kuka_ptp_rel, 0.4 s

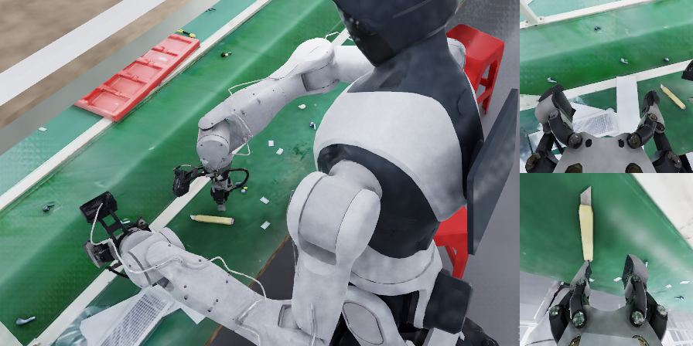R joints -7 -91 -14 -64 2 33 71, 397 50 47, 0 0 -100, 57 -82 0, 57. L joints 87 -75 -113 -117 58 -25 -64, 463 358 192, 80 -19 -57, -24 -97 -1, 120. Camera -159 694 1102, 37 -56 -74, -83 -55 0

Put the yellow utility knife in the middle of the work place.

R: PTP_REL {A1 -1.33, A2 -4.18, A3 1.14, A4 4.98, A5 0.89, A6 3.83, A7 -0.75}
R: GRIP(51.6)
